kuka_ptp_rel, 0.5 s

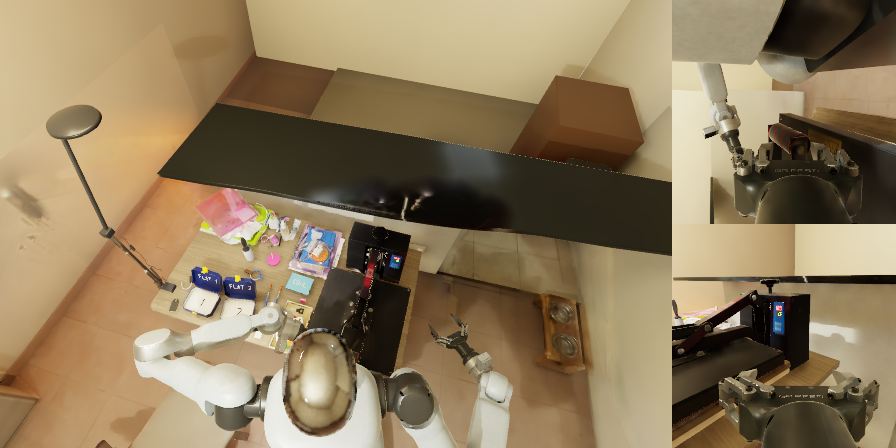R joints -120 60 74 102 40 5 -52, 305 -452 189, 89 38 -26, 39 -92 -1, 102. L joints 22 -28 54 -124 44 -37 9, 185 -61 203, -28 -86 -42, 8 41 -91, 52. Camera -101 -20 1455, 56 -2 -83, -2 -100 1

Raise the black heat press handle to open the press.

L: PTP_REL {A1 -3.53, A2 5.22, A3 -0.73, A4 -1.76, A5 -21.55, A6 -3.92, A7 -2.78}
